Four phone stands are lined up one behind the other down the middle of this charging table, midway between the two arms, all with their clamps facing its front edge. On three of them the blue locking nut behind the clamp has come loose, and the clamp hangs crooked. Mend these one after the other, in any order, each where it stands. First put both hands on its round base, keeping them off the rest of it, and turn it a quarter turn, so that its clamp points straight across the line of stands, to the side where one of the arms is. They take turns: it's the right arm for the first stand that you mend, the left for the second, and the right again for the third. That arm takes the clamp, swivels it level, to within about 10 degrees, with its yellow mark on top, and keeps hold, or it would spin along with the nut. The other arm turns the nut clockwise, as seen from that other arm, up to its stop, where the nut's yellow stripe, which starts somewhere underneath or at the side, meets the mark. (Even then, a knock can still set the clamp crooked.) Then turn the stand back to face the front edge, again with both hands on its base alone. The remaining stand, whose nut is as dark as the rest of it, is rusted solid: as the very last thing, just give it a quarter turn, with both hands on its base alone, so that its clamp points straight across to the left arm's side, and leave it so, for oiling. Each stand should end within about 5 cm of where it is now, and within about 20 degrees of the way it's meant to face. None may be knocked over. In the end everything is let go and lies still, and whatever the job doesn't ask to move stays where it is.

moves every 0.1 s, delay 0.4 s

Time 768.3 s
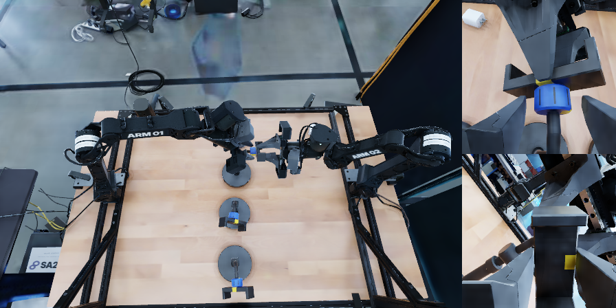C565 R524679337400500497498417555030 L521680336571570495502491400043

R500501500518501500490
R500500500506500500490
hold
hold
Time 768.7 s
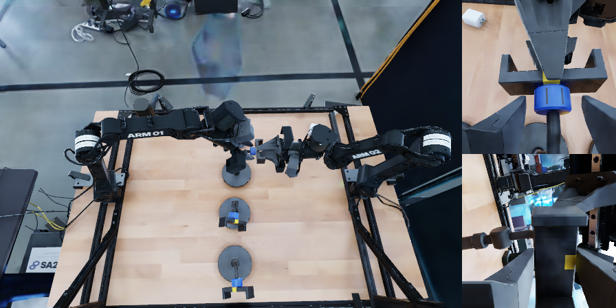C565 R524679337400500497499401511030 L521680336571570495502491400043

hold
hold
hold
hold
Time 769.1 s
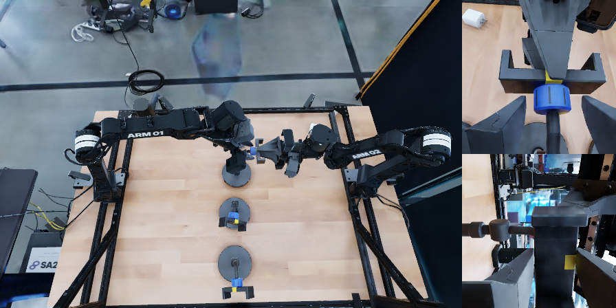C565 R524679337400500497500400500030 L521680336571570495502491400043

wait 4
L500501500500499500474
L500501501500498500474
L500500500507499500483
L499500500515499501490
L499500500520499501490
L499500500520500501490
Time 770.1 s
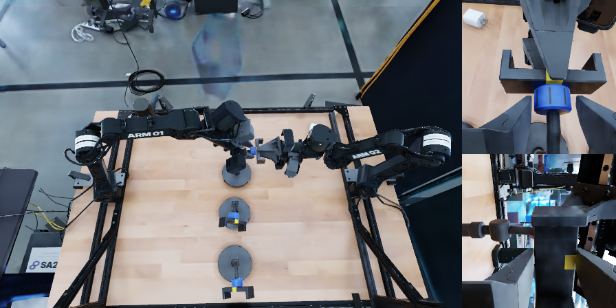C565 R524679337400500497500400500030 L521680336571570496503491400034

L500500501520499501490
L499501501520499501490
L500499500520500501490
L500500501520499501490
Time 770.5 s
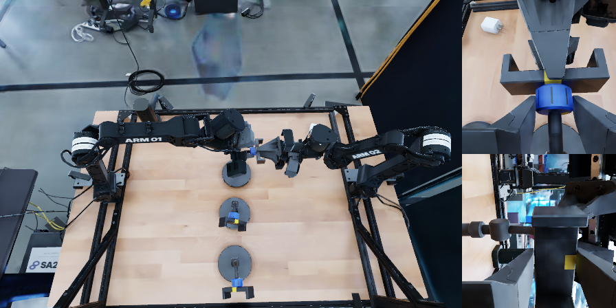C565 R524679337400500497500400500030 L521680336570570509505508400028

L499500501520499501490
L499500501520500501490
L500500500519500501490
L500500500520499501490
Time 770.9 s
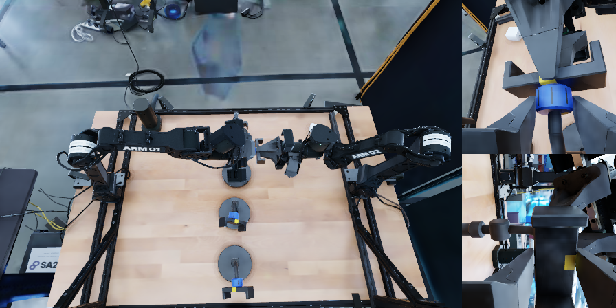C565 R524679337400500497500400500030 L521680337569565530504538408028

L499500500520499501490
L499500500520500501490
L499500501520500501490
L500500499520500501490
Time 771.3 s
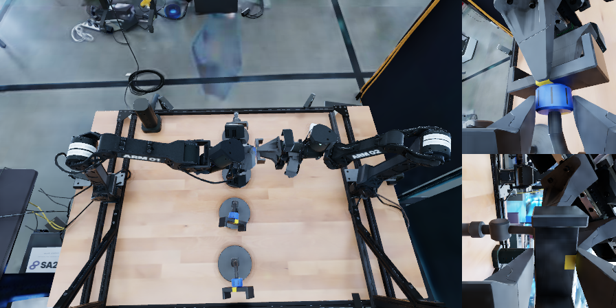C565 R524679337400500497500400500030 L521680337569555547504562422028

L500500500520499501490
L499500500520499501490
L499500500519500501490
L500500500520500501490
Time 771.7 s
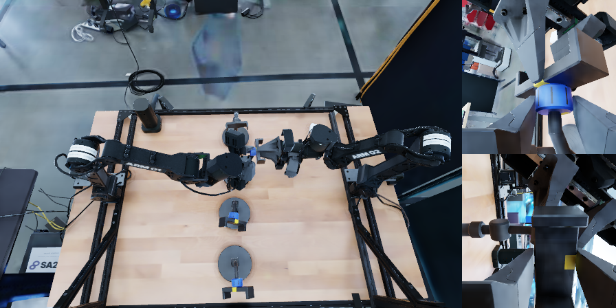C565 R524679337400500497500400500030 L521680337569543559503579439028

L500500500512500501517
L500500499504500500517
L500500499499500499513
hold
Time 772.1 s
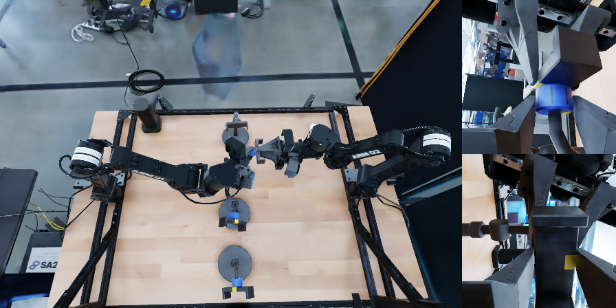C565 R524679337400500497500400500030 L521679337568523569502594467028

hold
hold
hold
L500500500492500500500
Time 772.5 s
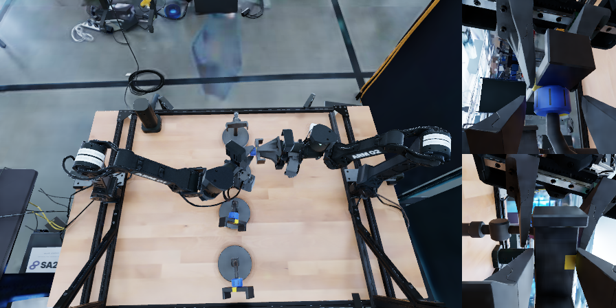C565 R524679337400500497500400500030 L521679337568518571501596474043

L500501500484500500500
L500500500480501499500
L500500499480501498500
L500499499480501498500
L501499500480500499500
L501499499480500499500
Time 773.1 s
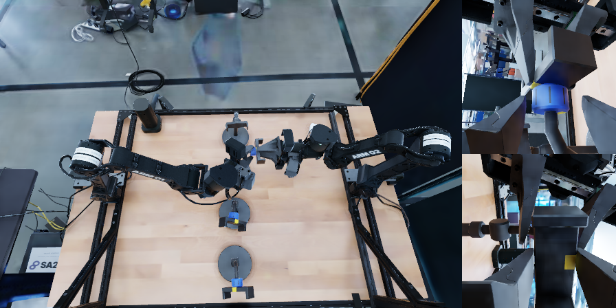C565 R524679337400500497500400500030 L521680337568528568501592460043

L501499499480501499500
L500500500480501499500
L500500500480501499500
L500500499480500499500
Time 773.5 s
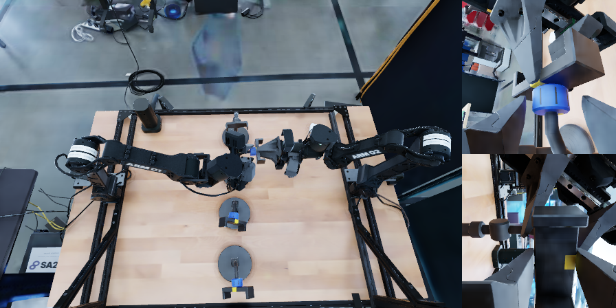C565 R524679337400500497500400500030 L521680337569545558502578437043

L500499499480500499500
L500499498480501499500
L500499499481501499500
L501500499480501499500
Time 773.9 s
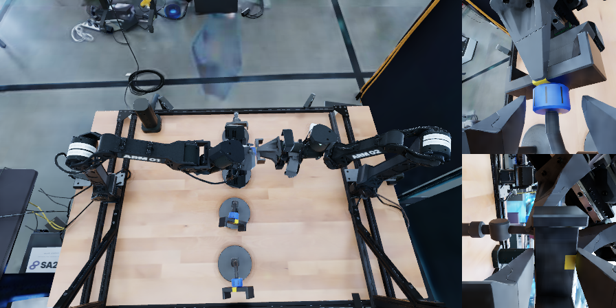C565 R524679337400500497500400500030 L521681337569557545503560420043

L500500499480501499500
L501501499480501499500
L501500498480501499500
L501499498480500499500
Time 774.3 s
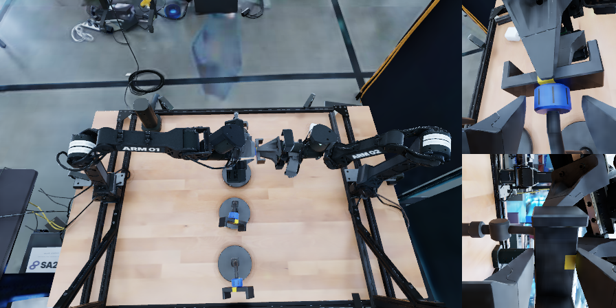C565 R524679337400500497500400500030 L521680336570567526504533406043

L500499499480500499500
L500499500488500499500
L500500500496501500500
hold
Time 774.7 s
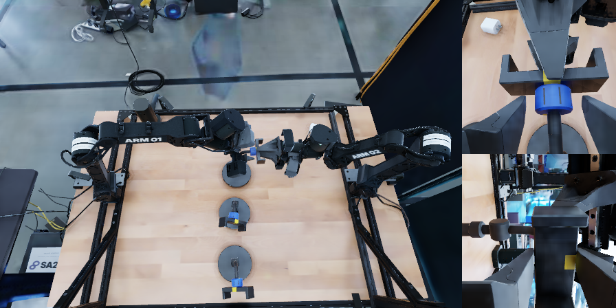C565 R524679337400500497500400500030 L521680336571571507504505400043

hold
hold
hold
hold
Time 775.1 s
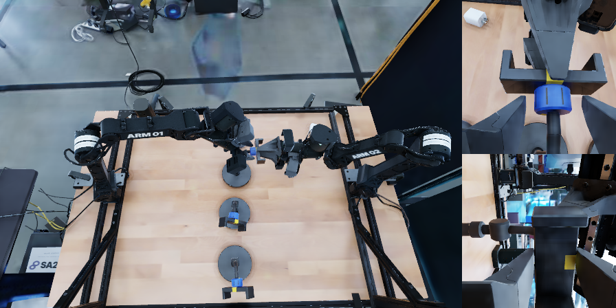C565 R524679337400500497500400500030 L521680336571570496504491401043

L500500500500499500473
L499500500500499500473
L499500500508499500483
L500500500516499500490
L500501501520499501490
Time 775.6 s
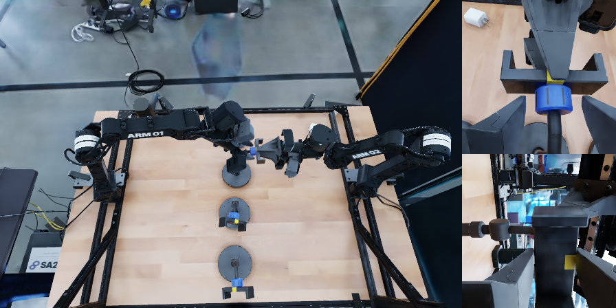C565 R524679337400500497500400500030 L521680336571570496504491400039

L499501500519499502490
L499500501520499501490
L500500500520499501490
L500500500520499501490
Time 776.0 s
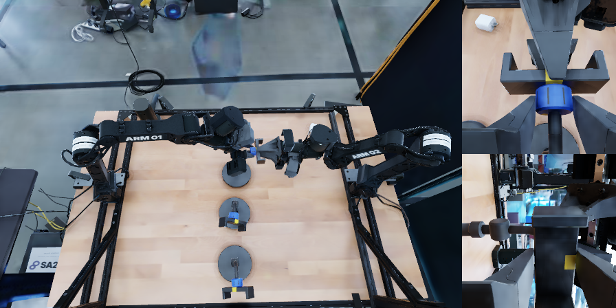C565 R524679337400500497500400500030 L521680336571570507505505400028

L499500501519499501490
L499501500519499501490
L500500500520499501490
L500500499520500501490
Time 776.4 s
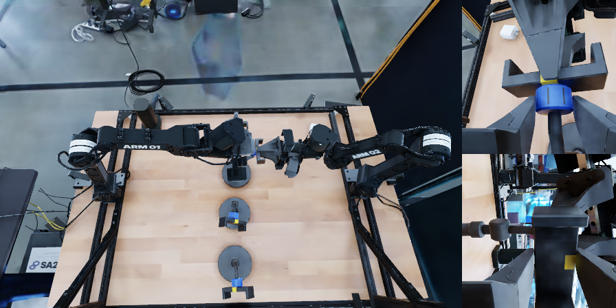C565 R524679337400500497500400500030 L521680336570567524505529404028

L499500500520500502490
L499500501520499501490
L499501500520499501490
L499501500520499501490
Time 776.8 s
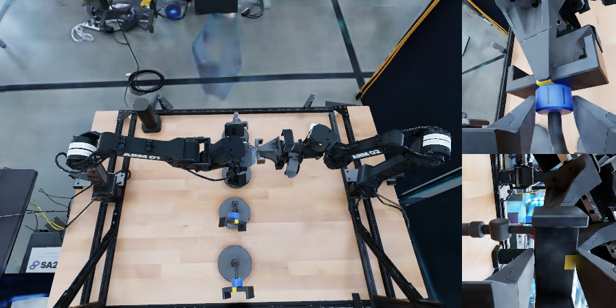C565 R524679337400500497500400500030 L521680337569558544505557418028

L500500499519499501490
L500501499519500502490
L499501500520500502490
L499500500520499501490
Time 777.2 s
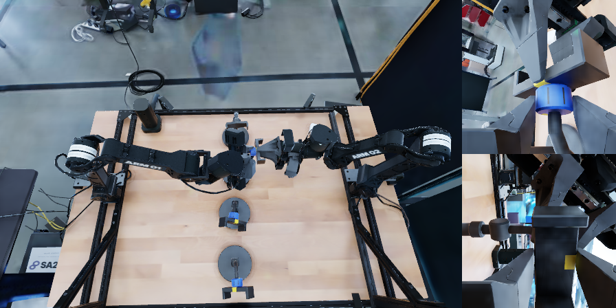C565 R524679337400500497500400500030 L521680337568544558504578437028

L499501499520499501490
L499500499512500501517
L500501499504500501517
L500500499500500500513
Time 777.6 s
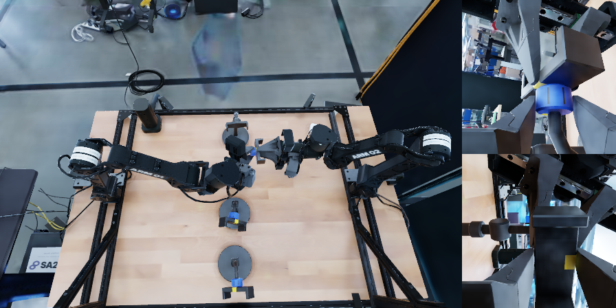C565 R524679337400500497500400500030 L521679337568528568502592460028

hold
hold
hold
hold
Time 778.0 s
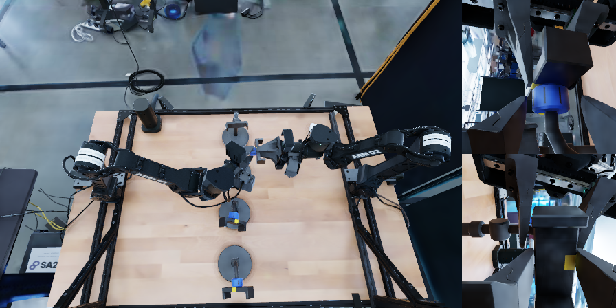C565 R524679337400500497500400500030 L521680337567519571501597474043

L500500500492500499500
L500501500484500499500
L500499500479500498500
L500500498479501498500
L501499499480501498500
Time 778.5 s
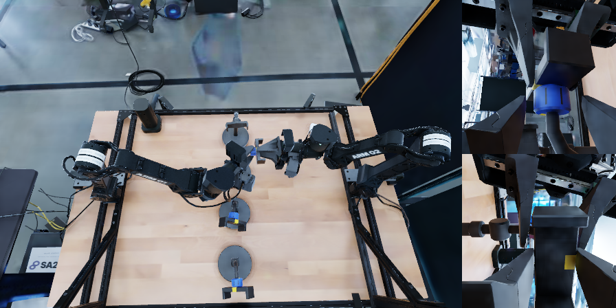C565 R524679337400500497500400500030 L521679337567519571502596473043

L501499499480501499500
L500499499480500499500
L500501499480500499500
L501500499480501498500
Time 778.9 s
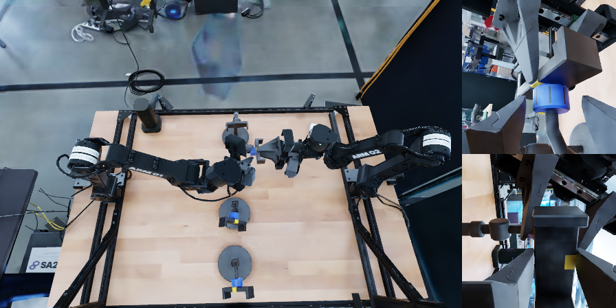C565 R524679337400500497500400500030 L521680337568537564503585448043

L500499499480501498500
L500499498480501499500
L500499499480500499500
L501499499480501499500
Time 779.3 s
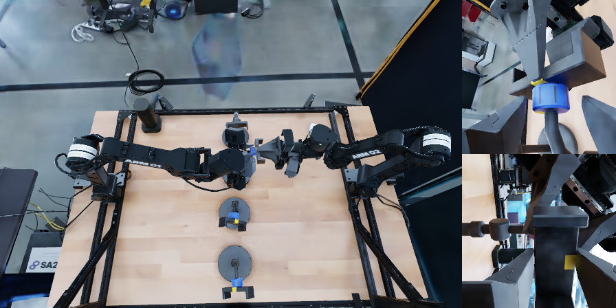C565 R524679337400500497500400500030 L521680337568552552504568427043

L501500499480501499500
L500500499480501499500
L500500499480501499500
L500501499480500499500
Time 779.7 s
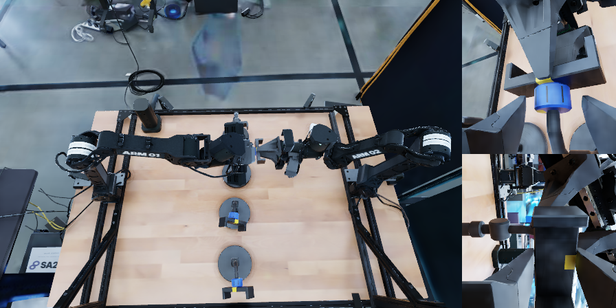C565 R524679337400500497500400500030 L521680337569563536505545411043

L501500498480500499500
L501500498480501499500
L500500499480501498500
L500500499488501499500
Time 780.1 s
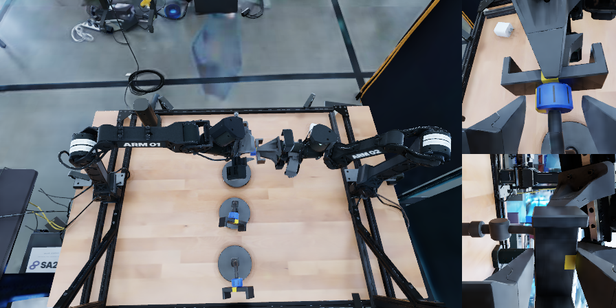C565 R524679337400500497500400500030 L521680336570570517505519402043

L500501499496500500500
hold
hold
hold
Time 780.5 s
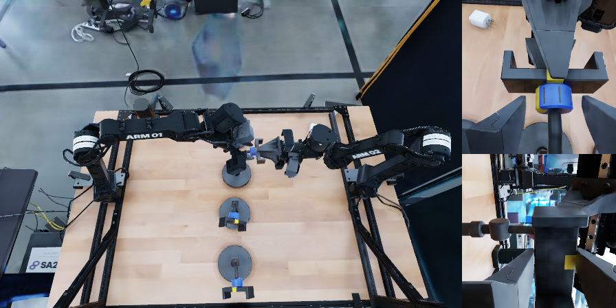C565 R524679337400500497500400500030 L521680336571570498505492400043

hold
L500498501501500500473
L500499501502499500473
L500499501509499500483
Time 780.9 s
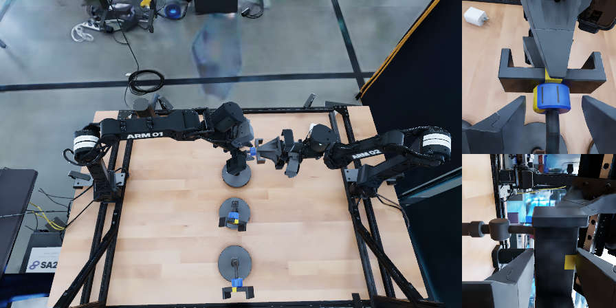C565 R524679337400500497500400500030 L521681336571570497505491401043

L500500501516499501490
L500499501520499501490
L499500501520499501490
L499500501520499501490
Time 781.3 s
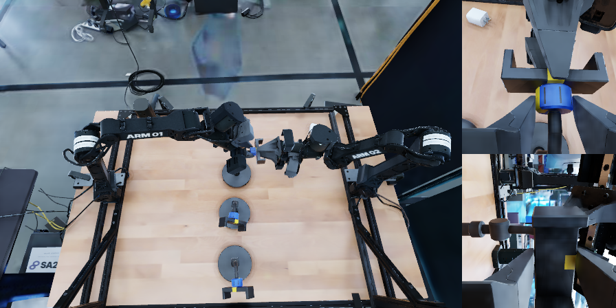C565 R524679337400500497500400500030 L521680336571570499506493400028

L500500502520499501490
L500499501520499501490
L500499500520499502490
L499500500519499502490
